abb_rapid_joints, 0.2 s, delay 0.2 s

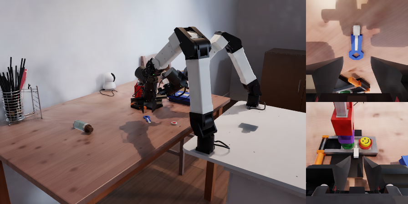R joints 46 122 73 1 40 33, 426 -18 60, 82 -7 -57, -8 -100 1, 26. L joints -17 99 61 -31 9 22, 356 174 50, 29 -24 -93, 63 78 -1, 44. Camera -343 1109 502, 55 -77 -33, -81 -58 1
T_ROB_R: MoveAbsJ [45.5,121.9,72.9,1.1,40.2,33.2], vmax, fine, tool0;
T_ROB_R: g_MoveTo 26.1;
T_ROB_L: MoveAbsJ [-16.6,98.8,61.2,-30.8,8.7,21.7], vmax, fine, tool0;
T_ROB_L: g_MoveTo 44.2;

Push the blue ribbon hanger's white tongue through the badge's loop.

T_ROB_R: g_MoveTo 26.4;
T_ROB_L: MoveAbsJ [-16.7,100.3,59.1,-26.6,8.3,21.6], vmax, fine, tool0;
T_ROB_L: g_MoveTo 44.8;
